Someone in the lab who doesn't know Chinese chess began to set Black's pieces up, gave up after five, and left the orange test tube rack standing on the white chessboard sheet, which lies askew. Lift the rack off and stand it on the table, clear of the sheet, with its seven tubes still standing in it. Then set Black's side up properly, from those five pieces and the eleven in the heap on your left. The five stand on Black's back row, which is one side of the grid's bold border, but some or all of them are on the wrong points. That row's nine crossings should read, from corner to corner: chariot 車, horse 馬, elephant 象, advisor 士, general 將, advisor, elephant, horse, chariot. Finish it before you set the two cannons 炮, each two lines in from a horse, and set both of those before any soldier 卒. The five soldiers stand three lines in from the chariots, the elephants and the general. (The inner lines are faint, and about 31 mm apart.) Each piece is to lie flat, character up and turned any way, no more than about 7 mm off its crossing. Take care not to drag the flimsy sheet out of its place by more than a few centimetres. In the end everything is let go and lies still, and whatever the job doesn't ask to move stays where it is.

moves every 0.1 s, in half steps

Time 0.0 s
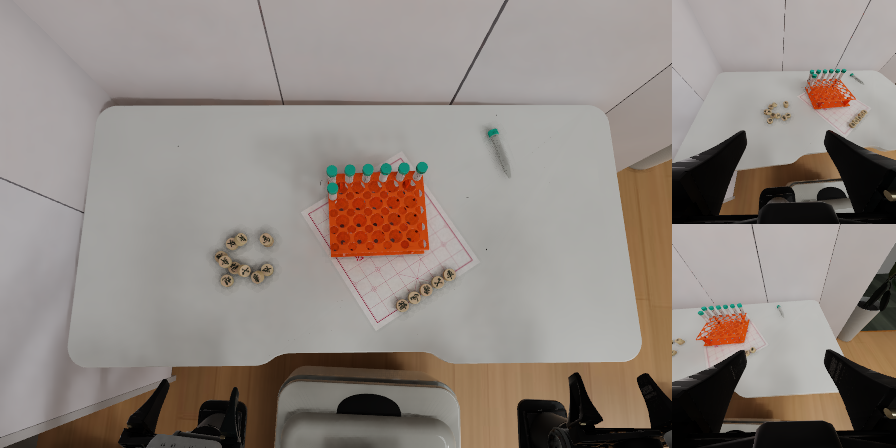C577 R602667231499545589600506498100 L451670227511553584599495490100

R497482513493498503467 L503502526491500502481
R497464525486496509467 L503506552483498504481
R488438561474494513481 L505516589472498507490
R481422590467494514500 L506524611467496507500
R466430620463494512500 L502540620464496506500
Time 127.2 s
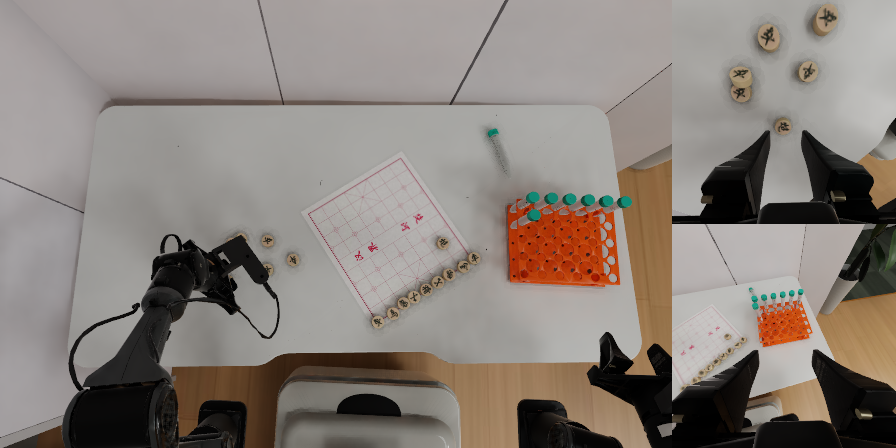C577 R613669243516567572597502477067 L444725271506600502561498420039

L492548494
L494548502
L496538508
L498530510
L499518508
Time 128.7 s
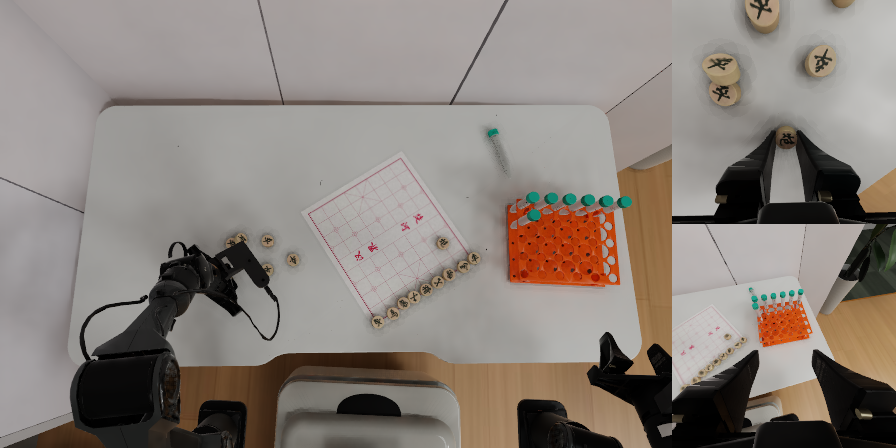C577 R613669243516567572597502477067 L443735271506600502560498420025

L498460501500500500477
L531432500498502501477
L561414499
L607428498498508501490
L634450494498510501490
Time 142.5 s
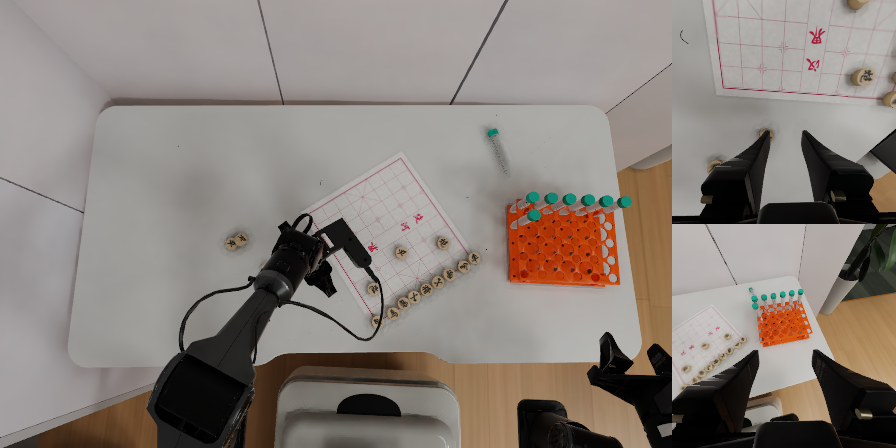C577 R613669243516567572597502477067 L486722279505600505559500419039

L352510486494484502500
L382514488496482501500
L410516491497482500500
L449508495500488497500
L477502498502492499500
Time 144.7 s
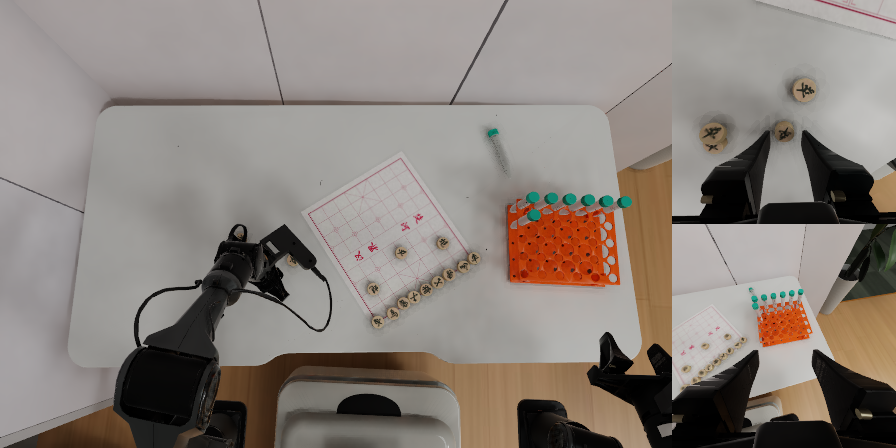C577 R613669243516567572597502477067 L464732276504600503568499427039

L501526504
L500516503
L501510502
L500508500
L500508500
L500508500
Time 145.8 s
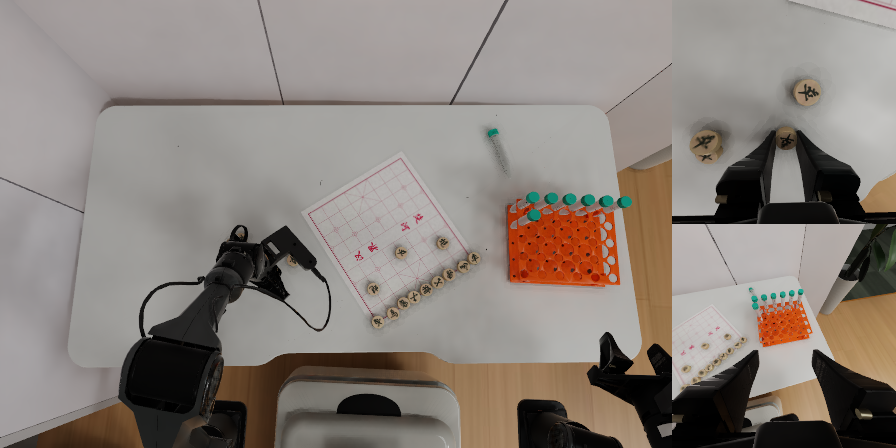C577 R613669243516567572597502477067 L464735277505600503567498426024

L500452503500500500477
L541426506500500500477
L582410506
L629430503
L656456499
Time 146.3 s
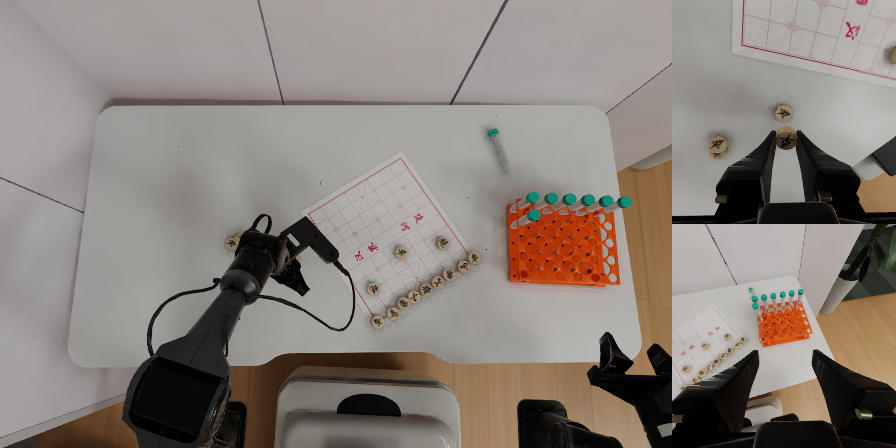C577 R613669243516567572597502477067 L475724279506600503568499426024

L668480497500496503490
L671494495498492504490
L666504494498488504490
L661510495498490504490
L627516495500494503490
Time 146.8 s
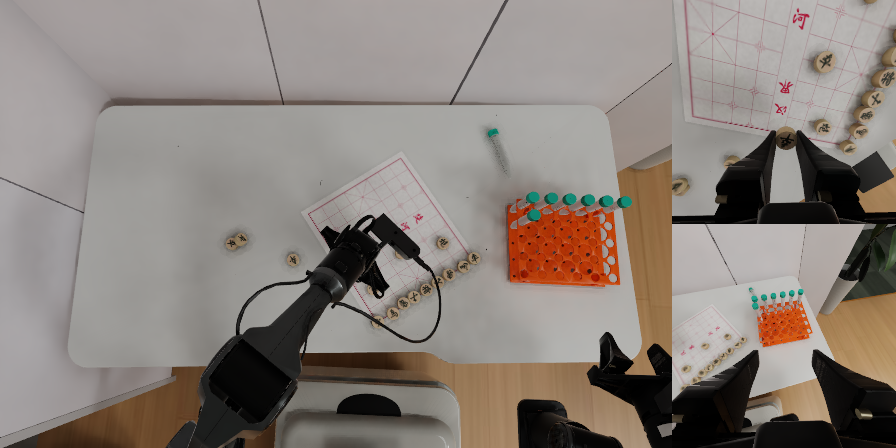C577 R613669243516567572597502477067 L515724279506600504571499429024

L596518494
L550510495
L520502499
L503496500
L500492500
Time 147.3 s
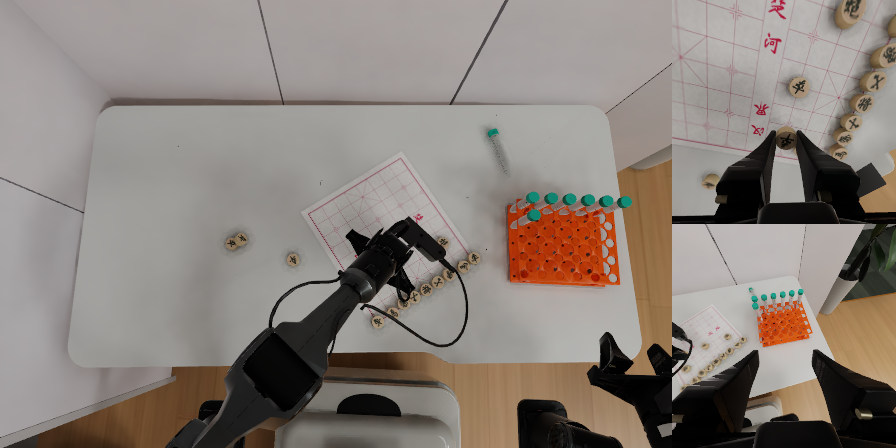C577 R613669243516567572597502477067 L524727278505600503572499430024

L500492500
L500492500
L500494500
L500496500
hold
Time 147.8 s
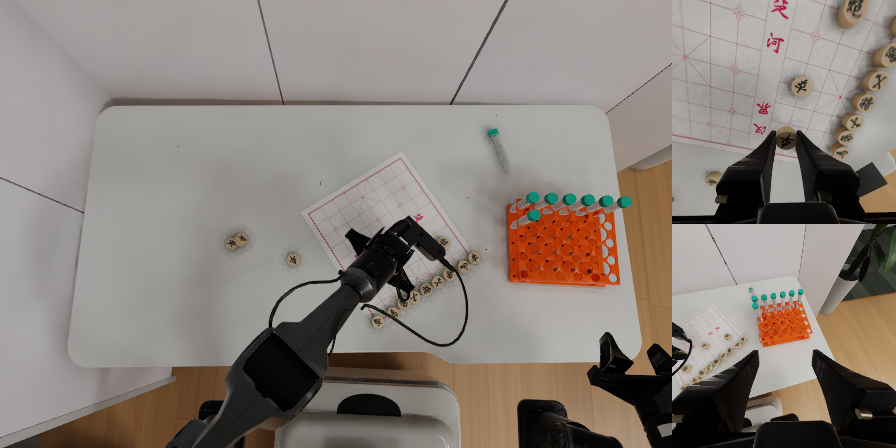C577 R613669243516567572597502477067 L523726279504600503572500430024

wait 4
L503506495
L506514488
L504530489
L501544492
L502544499
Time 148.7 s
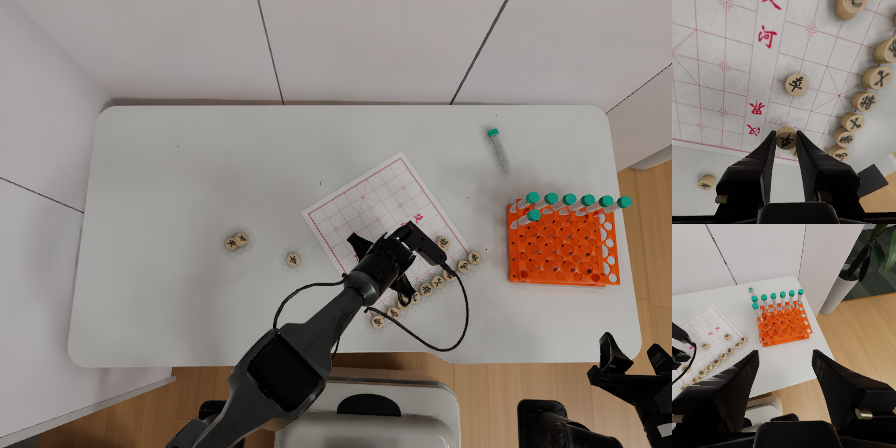C577 R613669243516567572597502477067 L524729277503600503571500430024

L501542502
L501528502
L500518500
L500512500500500500504
L499510498
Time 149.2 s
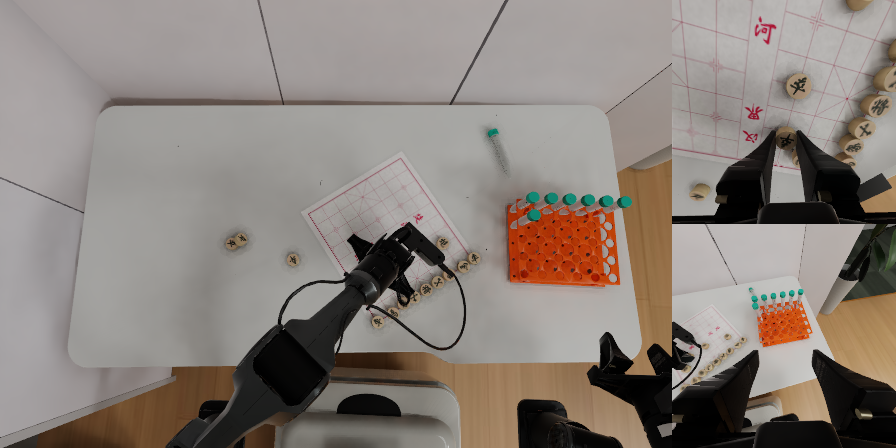C577 R613669243516567572597502477067 L524733277503600503571500430024

L499510498
L500510500
L500508500
L499506498500500500514
L499502498500500500511
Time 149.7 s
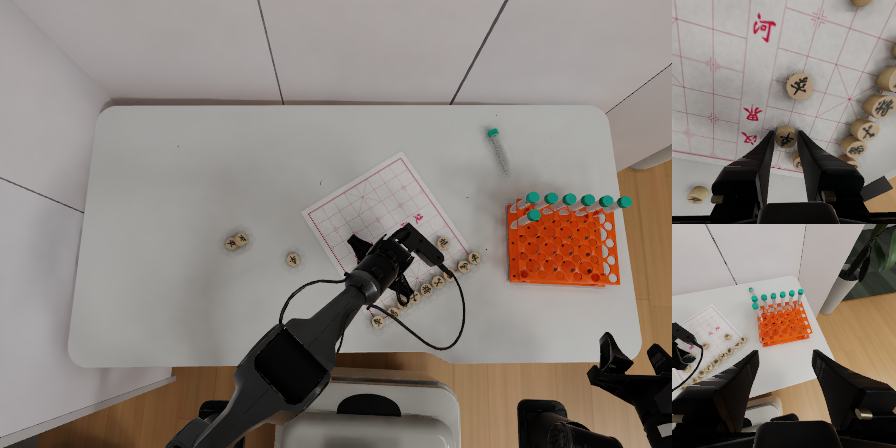C577 R613669243516567572597502477067 L524734277503600503571500430032

L500484500500500500505
L501466502
L494444502500506497504
L487424506501512494505
L441428510501526486500
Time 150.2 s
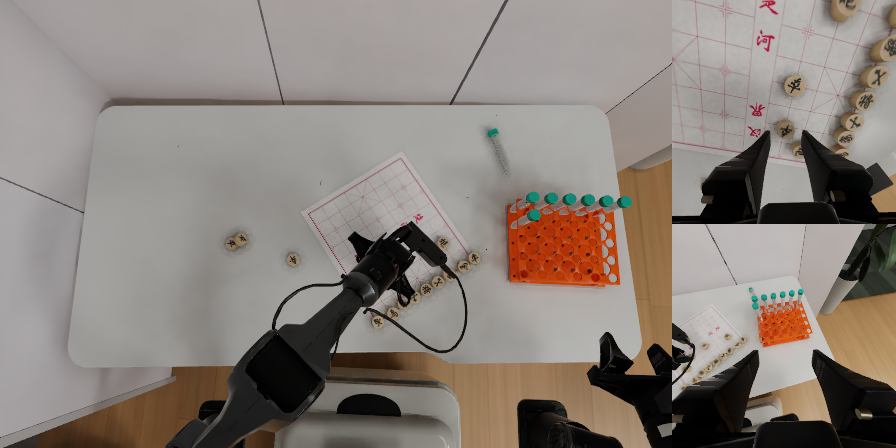C577 R613669243516567572597502477067 L523727277505600504568500426039

L393442515500536482500
L356470516504544476500
L348484523512550470500
L354498523522546470500
L360504524526540471500
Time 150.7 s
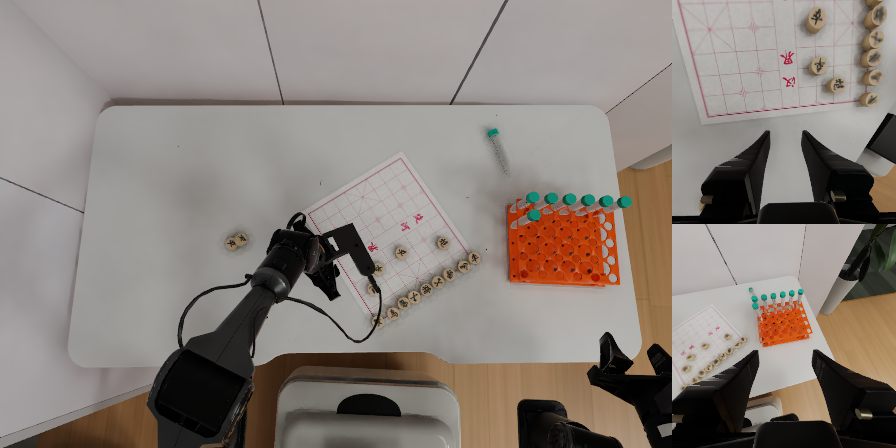C577 R613669243516567572597502477067 L494723279523597503542493410039

L390508523522524480500
L417510521517512486500
L456502515511502491500
L482496510506500495500
L497492505
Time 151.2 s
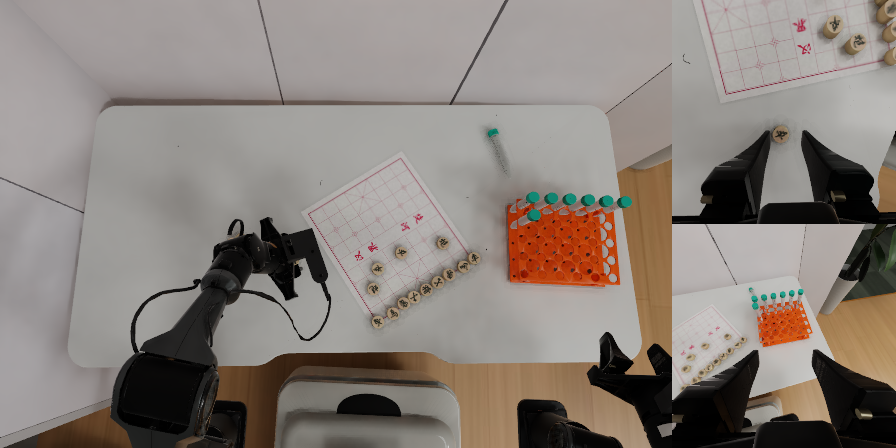C577 R613669243516567572597502477067 L481725281531595509533498406039

L499492506
L499492506
L499492506
L500492503
L500494503
hold
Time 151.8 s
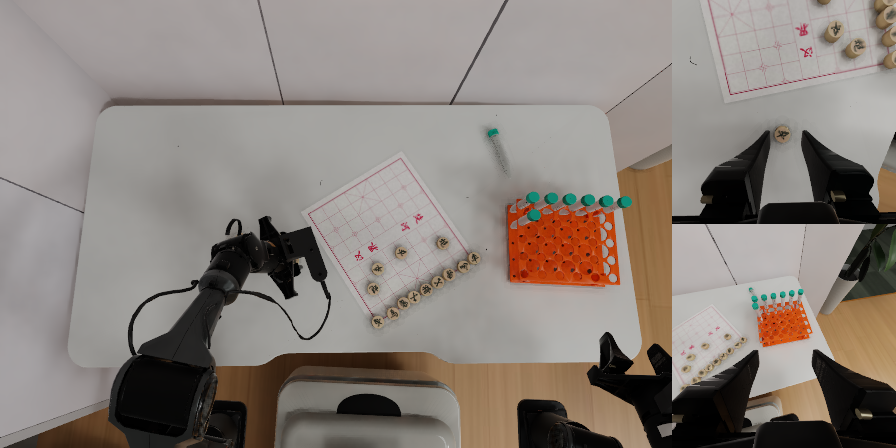C577 R613669243516567572597502477067 L480724282531594510535498406039

hold
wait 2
L494518502
L487534503
L489548499
L492556496
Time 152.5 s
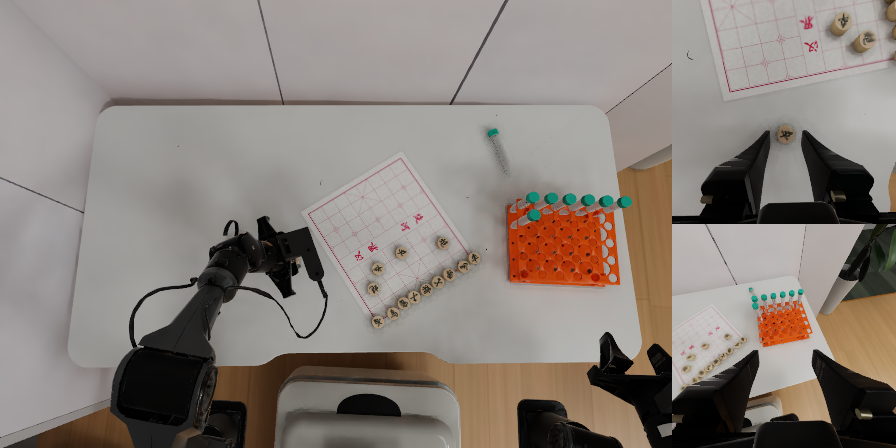C577 R613669243516567572597502477067 L479728283532594511535499406039

L496548495
L499540498
L500528497
L499518496
L501512494
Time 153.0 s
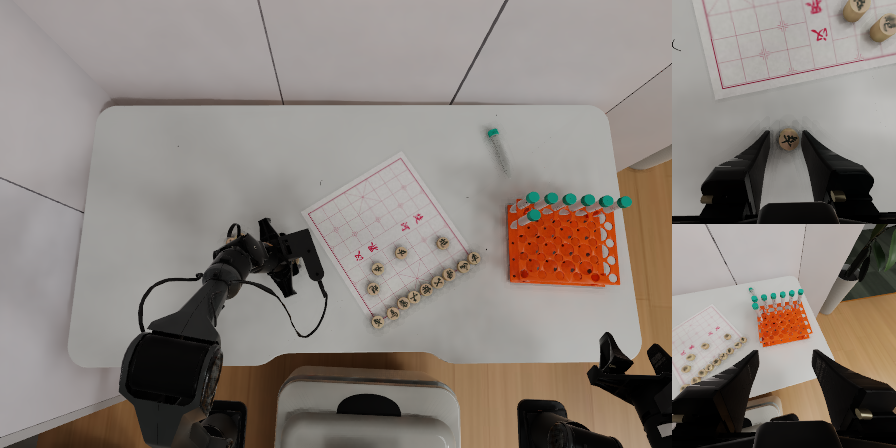C577 R613669243516567572597502477067 L479733284532594511535500406039

L499510493
L499510493
L499510493
L499508493497500500492
L499506496499500498492
L500504497500500500465
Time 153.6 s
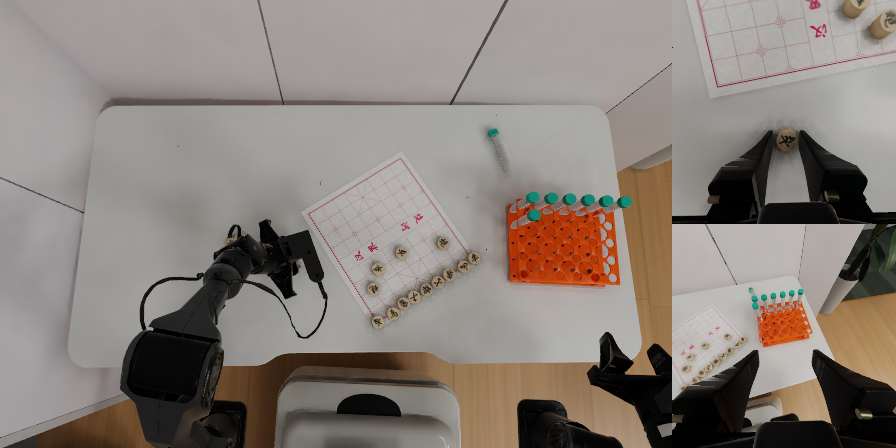C577 R613669243516567572597502477067 L479734283532594510535499406028

L500502500500500500468
L498478501500500500477
L500454500500500500477
L536426507500504500477
L574404515500508500490
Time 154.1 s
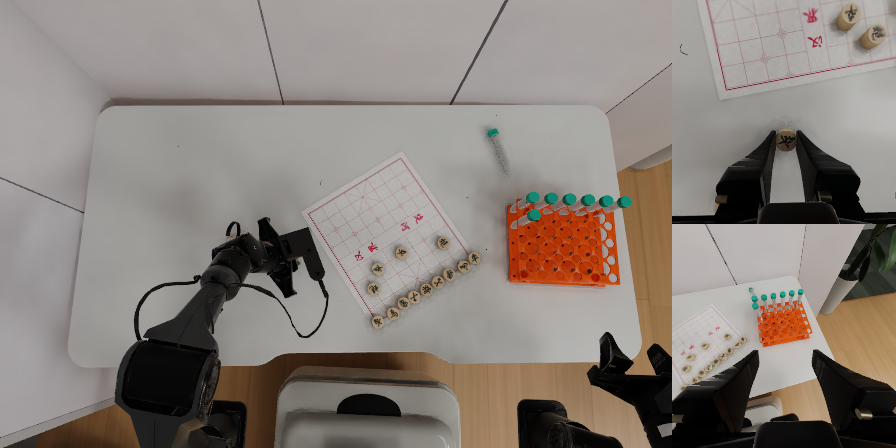C577 R613669243516567572597502477067 L479730283532594511536499407024

L624422523500512500490
L654446522498514501490
L667474521498512501490
L669492517497510503490
L667498519497506503490
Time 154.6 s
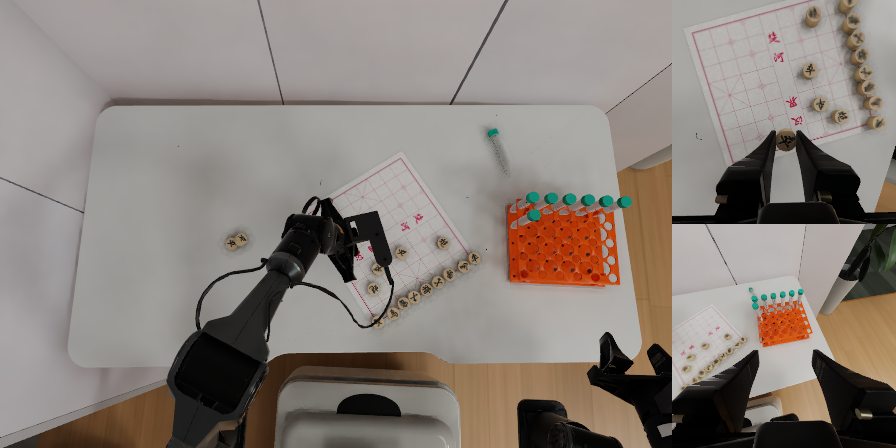C577 R613669243516567572597502477067 L513721290533594509527499404024

L667498521
L663504522
L659508521
L625514514500502503490
L596516507
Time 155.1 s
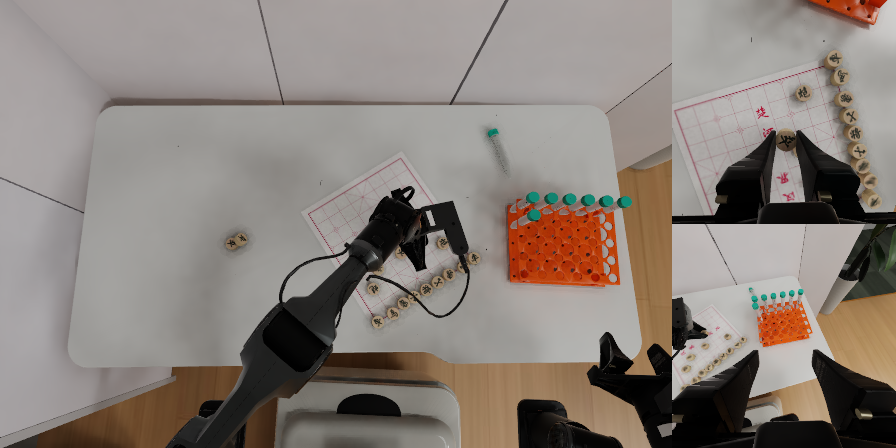C577 R613669243516567572597502477067 L546724295532594507526498403024

L552510501
L520500502
L503492503
L500488503
L501488502
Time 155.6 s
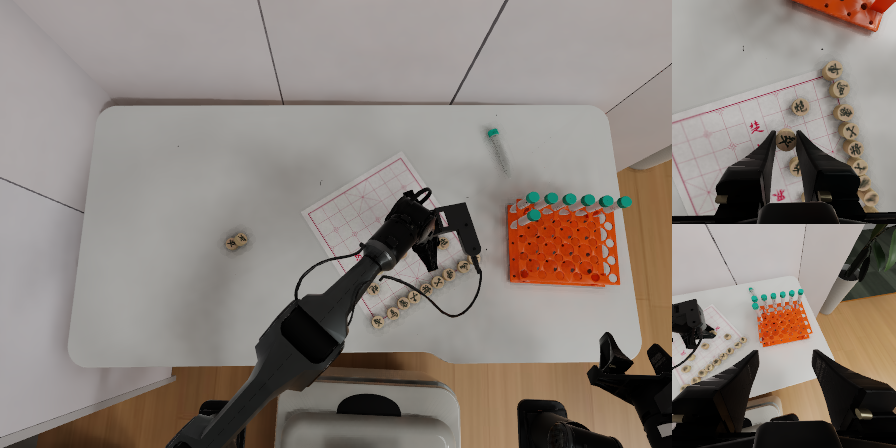C577 R613669243516567572597502477067 L550727294531595506525498403024

L501488502
L501488502
L503492500
L503494500
L503494500
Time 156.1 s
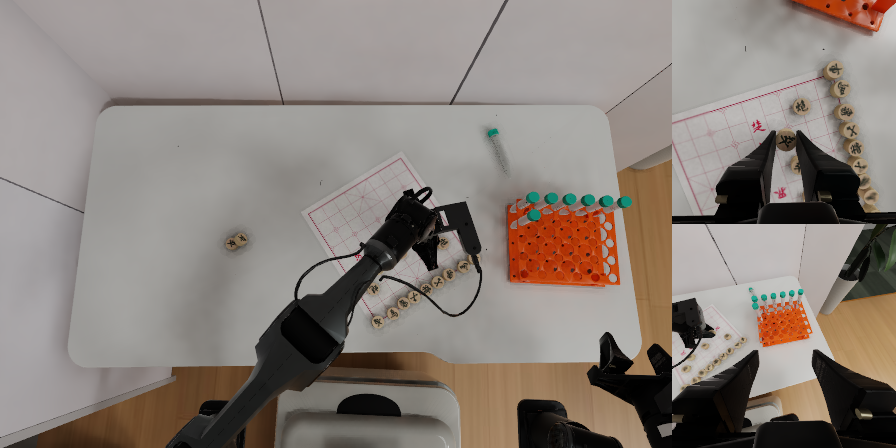C577 R613669243516567572597502477067 L550726295531595507525499403024

L501496502
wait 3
L508506494
L514514489
L511528491
L508542494
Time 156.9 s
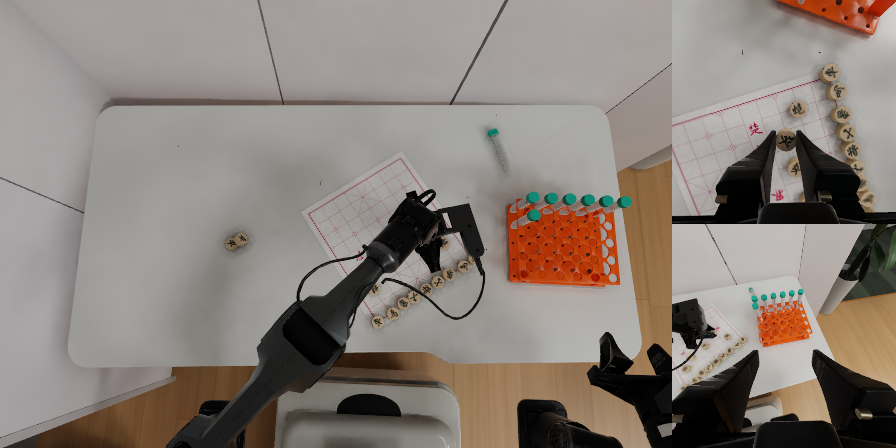C577 R613669243516567572597502477067 L551726294531595507525499403024

L504548499
L503550500
L501536502
L500522500
L501514502500500497504
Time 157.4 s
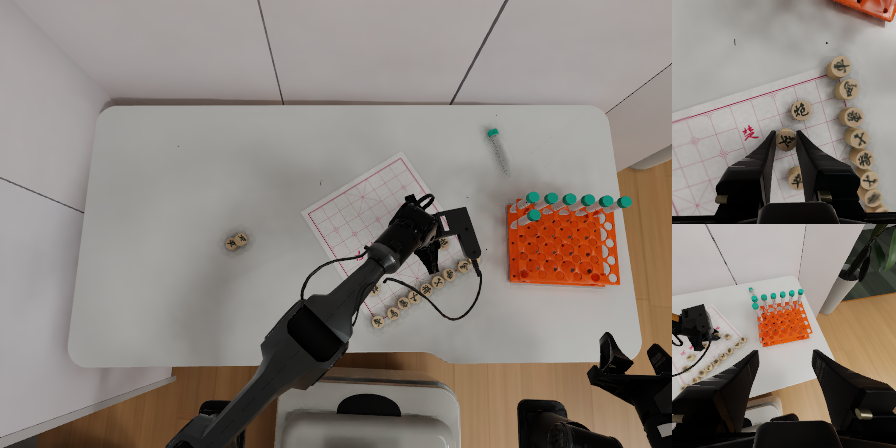C577 R613669243516567572597502477067 L551732294530595507526499403024

L503512500
L503510500
L503510497
L503508497
L502506499499500498514
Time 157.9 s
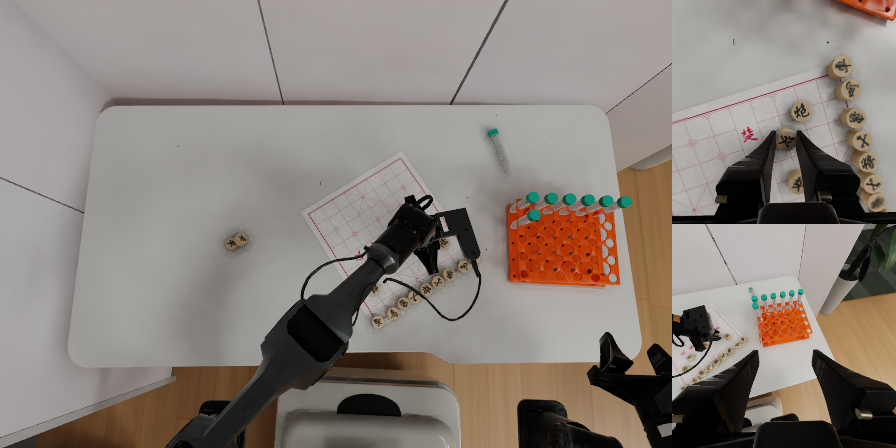C577 R613669243516567572597502477067 L551732294531595507526499403027

L502502499498500501511
L500486500498500501505
L500468500
L487450500500502503504
L477434500501500504505
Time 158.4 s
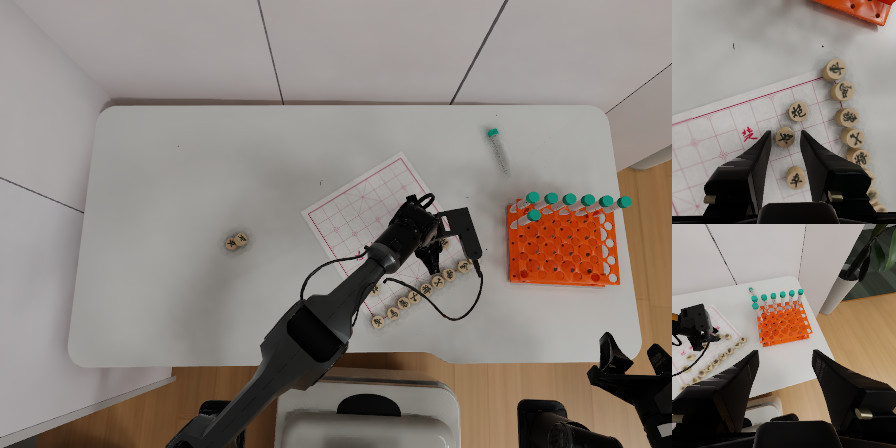C577 R613669243516567572597502477068 L552729293532595506524498403037

L431438504504498512500
L384450507505496519500
L344474508505494525500
L329486515507492528500
L328492516507494528500
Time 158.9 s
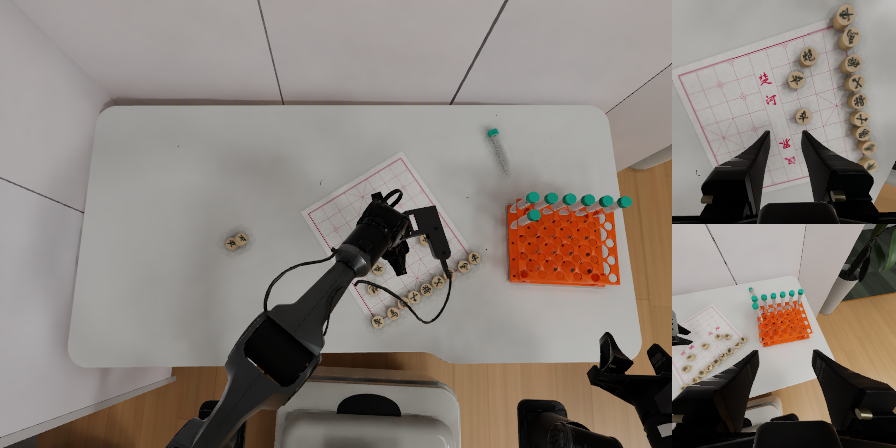C577 R613669243516567572597502477068 L528721292519598508528502404039

L329492515506494529500
L330492512502492532500
L328492511501490533500
L327494509497488531500
L323494505492486532500
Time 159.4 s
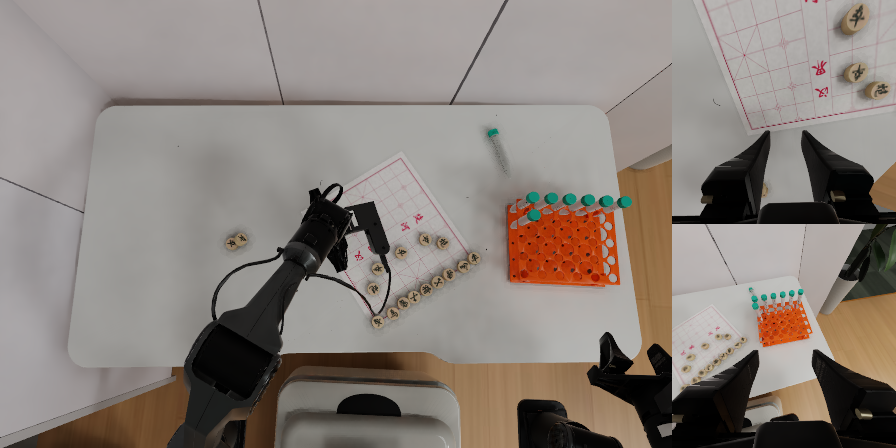C577 R613669243516567572597502477068 L495721294500600508534508406039

L324496502488484530500
L323498497486482530500
L328504495485480525500
L333510494485476523500
L363514493488480517500
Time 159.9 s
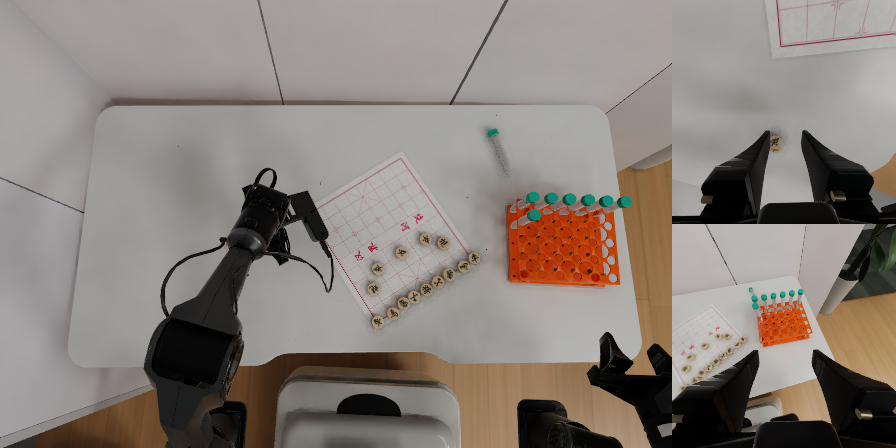C577 R613669243516567572597502477068 L462721295485599500546507412039

L392518490489482514500
L434516489490490510500
L464510491492496506500
L481504490494500505500
L484502490494500505500
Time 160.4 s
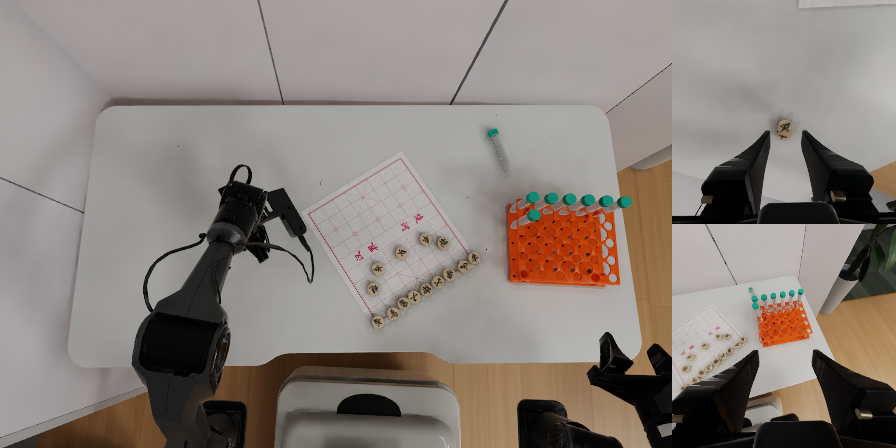C577 R613669243516567572597502477068 L453723295482598497551506414039

L484502490494500505500
L484500490495500504500
L487500493
L491500495
L496500498
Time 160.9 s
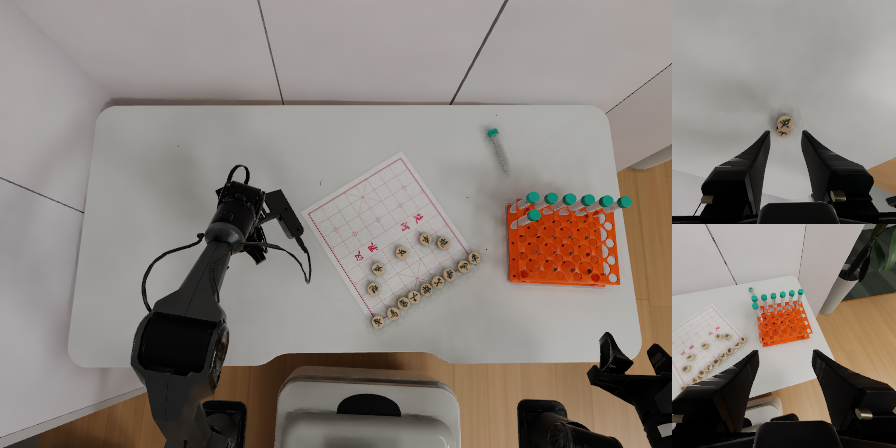C577 R613669243516567572597502477068 L452723294480598495551506414039

hold
hold
hold
L493510495500498500500
L484520490
L485538494
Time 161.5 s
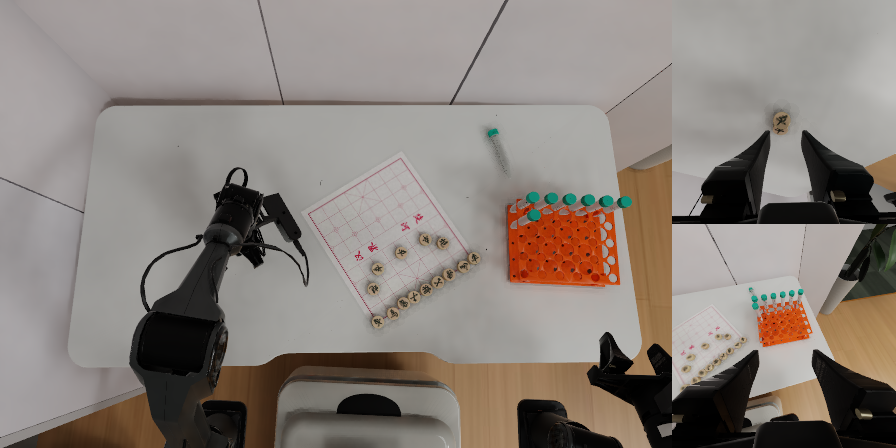C577 R613669243516567572597502477068 L450724292480598492551504414039

L493550503
L500550513
L501542514
L503526513
L502512512
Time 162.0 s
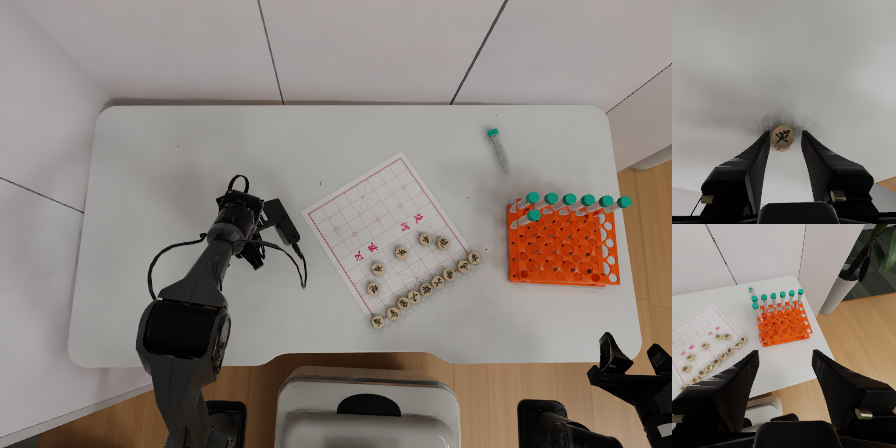C577 R613669243516567572597502477068 L449733292480598492551504414039

L502504509
L502502509
L502502509
L502502509
L502502506503498500492
L501502504500498500492
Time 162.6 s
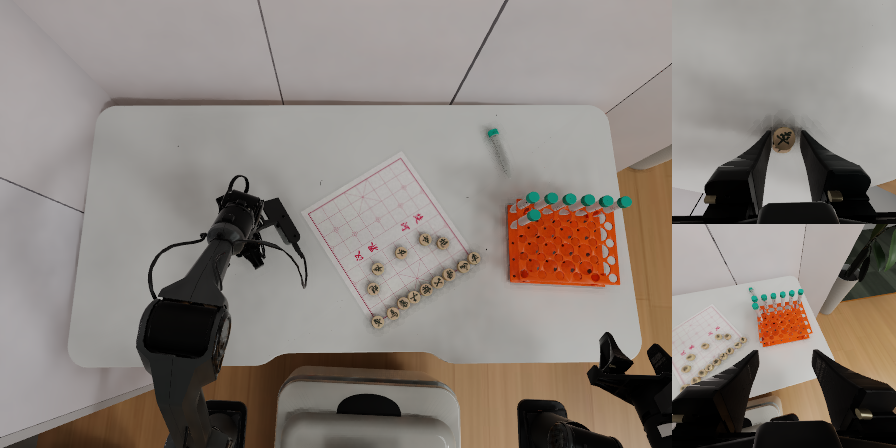C577 R613669243516567572597502477068 L449734292480598493551504414034

L500502503500500500465
L501500504500500500469
L502476506502500499477
L501454504502500499477
L536426507509500498477
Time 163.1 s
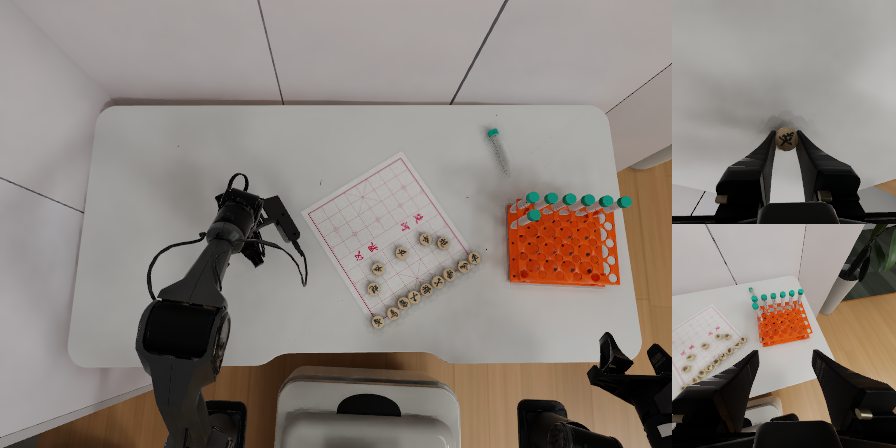C577 R613669243516567572597502477068 L449732293480598494552505415024

L570404507516500497490
L621422510524502491490
L660448509527504489490
L677476508529500482490
L682488512529496476490
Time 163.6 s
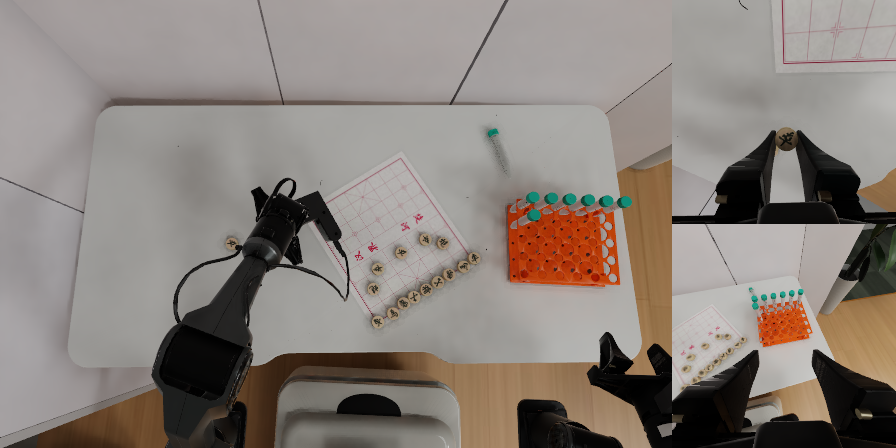C577 R613669243516567572597502477068 L474720296484598511550517415024

L683490516530492470490
L683490516529490466490
L683496513525486464490
L682498512521484462490
L682496512517482458490
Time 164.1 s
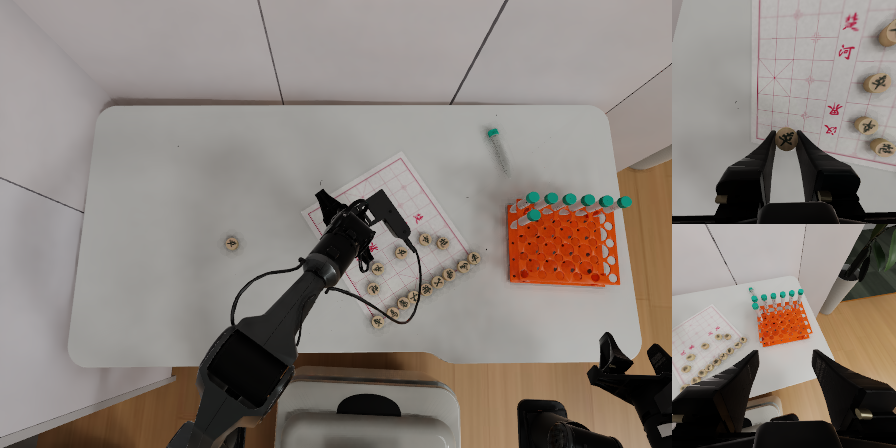C577 R613669243516567572597502477068 L509720300503596529560522423024

L684496510514482457490
L684496510510482456490
L682498509506484457490
L677504505503486459490
L672508505500488462490
